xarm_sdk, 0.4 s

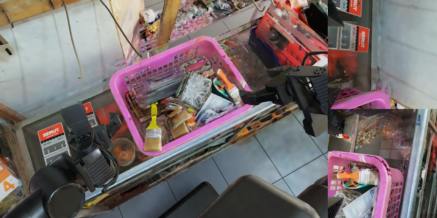R 300 -362 207, 58 -6 -81, 0 100 -8, 103. L 499 85 132, 67 -17 -72, -21 -98 4, 103. Camera 179 48 840, 30 -21 -93, -58 -82 0
right.set_servo_cartesian([300.1, -361.8, 206.7, -174.6, 35.7, -177.1])
right.set_gripper_position(850)
left.set_servo_cartesian([499.2, 85.2, 132.3, 176.9, -43.8, -9.8])
left.set_gripper_position(849)

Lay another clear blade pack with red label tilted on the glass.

right.set_servo_cartesian([300.3, -361.8, 206.9, -174.6, 35.7, -177.1])
left.set_servo_cartesian([441.6, 43.0, 162.1, 180.8, -39.1, -17.0])
left.set_gripper_position(850)
